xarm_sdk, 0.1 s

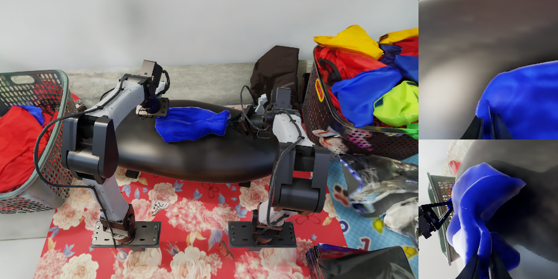R 327 -120 347, 38 78 -49, -19 -45 -87, 9. L 393 138 309, 34 -2 -94, -10 -100 -1, 7. Camera -190 -48 1046, 54 0 -84, 0 -100 0
right.set_servo_cartesian([327.1, -119.9, 347.0, -119.5, -1.2, -25.2])
right.set_gripper_position(75)
left.set_servo_cartesian([392.7, 138.2, 308.9, -179.4, -19.9, -5.8])
left.set_gripper_position(61)

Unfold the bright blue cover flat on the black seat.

right.set_servo_cartesian([309.2, -113.8, 340.1, -120.7, 8.0, -23.1])
right.set_gripper_position(0)
left.set_servo_cartesian([391.6, 141.2, 307.9, -179.4, -19.5, -6.6])
left.set_gripper_position(0)
